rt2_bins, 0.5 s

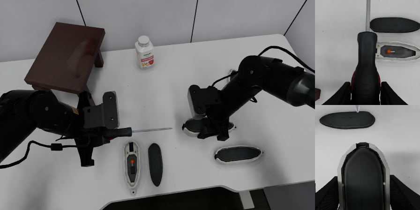R 284 -113 143, -3 39 -92, 100 -4 -5, 50. L 273 132 178, 19 -33 -92, -98 -3 -19, 32. Camera 29 29 693, 52 -6 -86, -11 -99 0

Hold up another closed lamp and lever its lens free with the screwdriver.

0 127 128 127 127 127 128 164 128 128 128 128 128 128 209
